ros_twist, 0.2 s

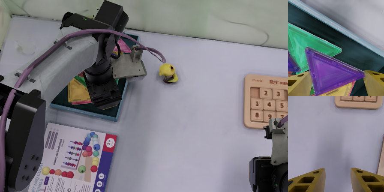R 191 -221 138, 34 2 -94, 9 -100 1, 30. L 360 127 37, 1 0 -100, -90 -43 -1, 61. Camera 56 -2 817, 35 4 -94, 11 -99 0

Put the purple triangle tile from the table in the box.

right_twist: {linear: {x: 0.000, y: 0.000, z: 0.000}, angular: {x: 0.00, y: 0.00, z: 0.00}}
right_gripper: {position: 0.030}
left_twist: {linear: {x: 0.002, y: -0.002, z: 0.001}, angular: {x: 0.00, y: 0.00, z: 0.00}}
left_gripper: {position: 0.054}
